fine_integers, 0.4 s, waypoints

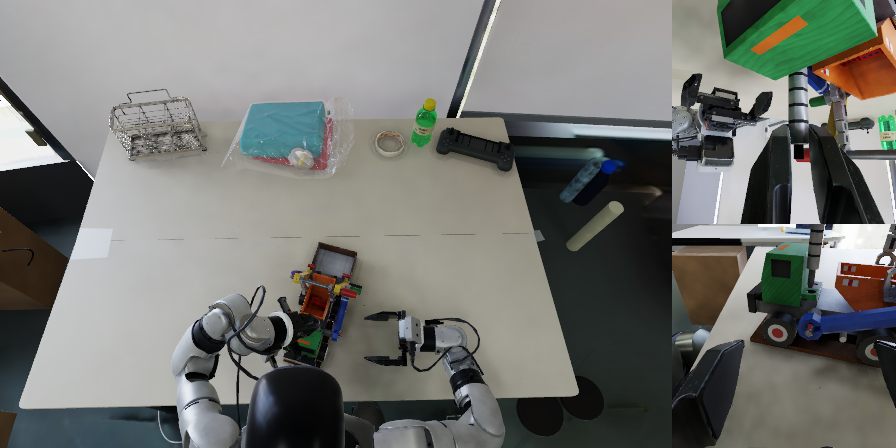R 215 -120 81, 7 99 -11, 100 -6 3, 78. L 231 -5 150, 31 -64 -71, 89 45 -1, 11. Camera -5 -37 995, 48 -2 -88, -3 -100 1
21547,-11978,8140,-13235,-12803,-12250,7842,23137,-525,14961,12620,20687,-5406,1144

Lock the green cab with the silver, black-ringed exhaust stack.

21546,-11977,8140,-13237,-12807,-12231,7944,23254,-606,14409,12649,20697,-5458,0
